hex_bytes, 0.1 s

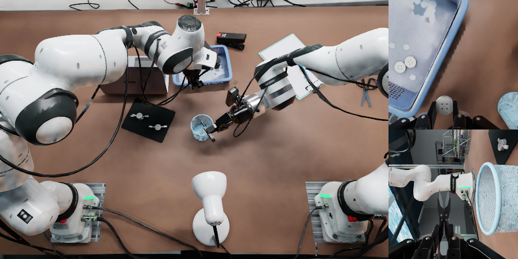R 43 873 293, -87 0 -50, 0 100 0, 17. L -25 902 511, 0 100 0, 54 0 -84, 27. Camera 1028, -2 95 32, 100 2 0

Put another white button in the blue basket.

800800800800800800D0086B77E82C7F880B7FEFEE
